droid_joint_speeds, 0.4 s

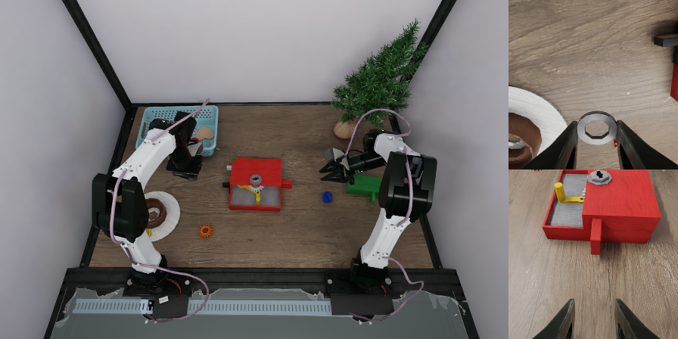R joints -10 111 75 -69 -55 -109, 325 -224 108, -1 83 -55, 100 0 -1, 28. L joints -14 101 84 -71 3 -4, 313 219 128, 1 -5 -100, -17 -98 5, 27. Camera -168 -8 952, 52 2 -85, 0 -100 -2

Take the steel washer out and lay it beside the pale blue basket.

[0.00, 0.00, 0.00, 0.00, 0.00, 0.00, 0.70, 0.18, 0.06, -0.07, 0.08, -0.07, 0.23, 1.00]
